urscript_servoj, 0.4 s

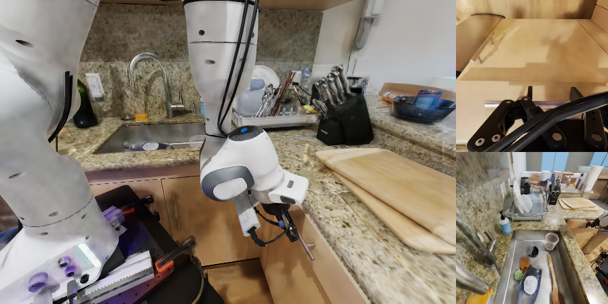R joints -34 34 2 -146 4 206 -2, 432 -285 61, 35 -24 -90, 58 81 0, 60. Camera 40 -432 508, 62 63 -46, 71 -70 0
servoj([-0.5968, 0.5994, 0.0348, -2.5502, 0.0735, 3.5948, -0.0398])
rq_move(80)

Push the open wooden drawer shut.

servoj([-0.6003, 0.6829, 0.0326, -2.4170, 0.0658, 3.5846, -0.0483])
rq_move(81)
